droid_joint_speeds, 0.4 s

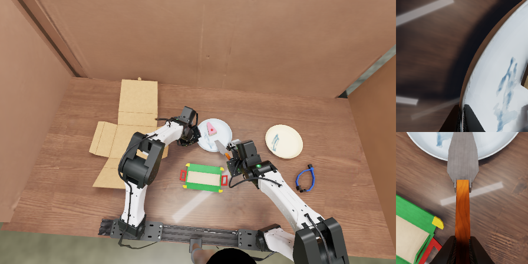R joints 23 80 46 -31 -4 -3, 292 -119 102, 40 20 -89, 44 -90 -1, 11. L joints -20 124 81 -29 16 -46, 418 47 23, 17 -39 -90, 36 -83 43, 4. Camera 17 28 932, 44 2 -90, 8 -100 2

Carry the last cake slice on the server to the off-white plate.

[0.00, 0.00, 0.00, 0.01, 0.00, 0.01, 1.00, 0.00, 0.00, 0.00, 0.00, 0.00, 0.00, 1.00]
